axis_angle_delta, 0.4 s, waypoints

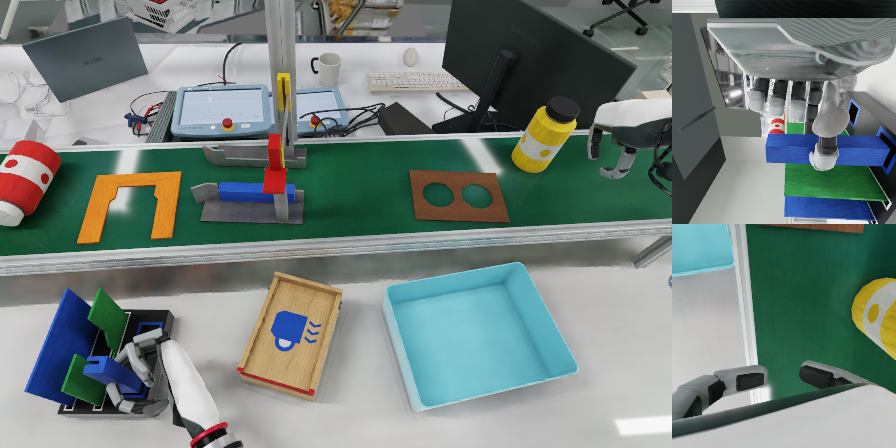R 657 -521 319, 0 0 -100, 100 3 0, 24, tips -26 99 206, -24 141 209, -33 93 138, -54 91 136, -77 93 132. L 349 330 136, 3 99 -13, 100 -3 0, 25, tips 4 106 197, 7 150 198, 21 107 130, 41 110 127, 63 116 119. Camera 182 11 825, 56 -6 -83, -4 -100 5

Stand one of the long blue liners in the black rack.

right position: 0.0 0.0 0.0; rotation: 0.69 0.43 0.58 0.2; gripper: 2.8; thumb: 0.0 0.1 0.0; index: 0.0 0.0 0.0; middle: 0.0 0.0 0.0; ring: 0.0 0.0 0.0
left position: 0.0 0.0 -1.8; rotation: 0.81 -0.53 0.25 0.2; gripper: 0.1; thumb: 0.0 0.0 0.0; index: 0.0 0.0 0.0; middle: 0.0 0.0 0.0; little: 0.0 0.0 0.0
